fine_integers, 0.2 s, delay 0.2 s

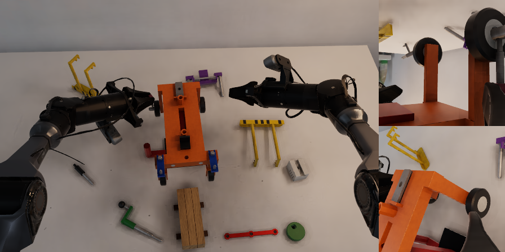R 529 -108 148, 43 77 -47, 38 -62 -68, 31. L 538 115 120, 50 -75 -43, 84 55 0, 12. Camera 15 26 813, 54 -2 -84, -3 -100 0
52903,-10850,14807,-21304,-1928,-7311,3071,53765,11513,12045,9829,18248,-6232,1249

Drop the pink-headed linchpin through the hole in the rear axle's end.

52904,-10851,14811,-21302,-1914,-7327,3068,53767,11590,11186,9802,18316,-6242,968
